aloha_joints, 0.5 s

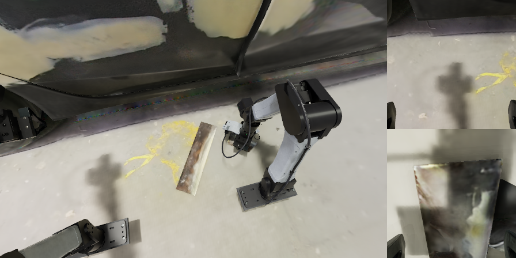R joints -4 109 40 -21 0 -55, 248 -325 35, 0 0 -100, 78 -63 0, 86. L joints 12 77 99 -83 7 11, 280 351 425, 48 -1 -88, 0 -100 1, 98. Camera -24 -20 822, 44 -11 -89, -25 -97 0
[0.217, 1.347, 1.722, -1.452, 0.115, 0.187, 1.00, -0.065, 1.910, 0.698, -0.367, 0.005, -0.955, 0.87]

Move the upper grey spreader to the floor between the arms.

[0.217, 1.347, 1.722, -1.452, 0.115, 0.187, 1.00, -0.074, 1.973, 0.683, -0.281, 0.005, -0.952, 0.87]
